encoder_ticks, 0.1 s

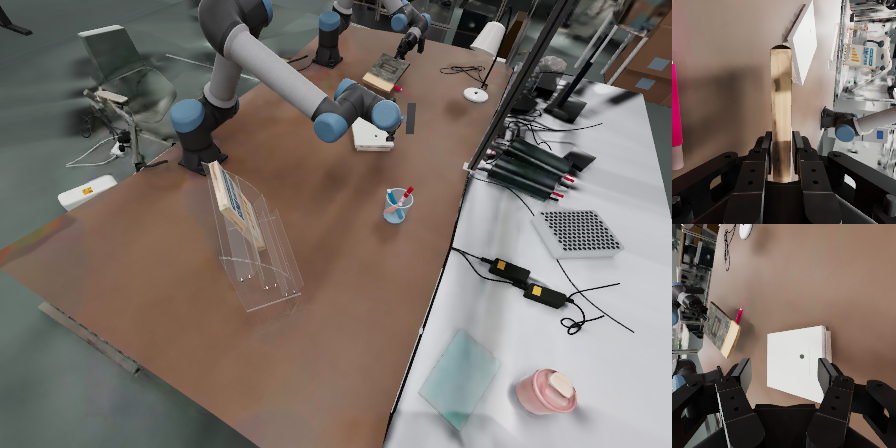R joints -181 -61 82 -100 -36 -29, 645 -207 236, -11 81 -57, 32 -51 -80, 59. L joints -176 -73 120 -110 -153 29, 432 478 147, -15 -91 -40, -4 -40 92, 16. Camera 861 -1165 856, -23 57 -79, 89 45 7
-8,1357,2985,910,1642,1724,59,42,1218,3418,797,304,2377,16

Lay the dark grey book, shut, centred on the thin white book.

-8,1357,2985,910,1642,1724,59,28,1210,3407,817,298,2383,0
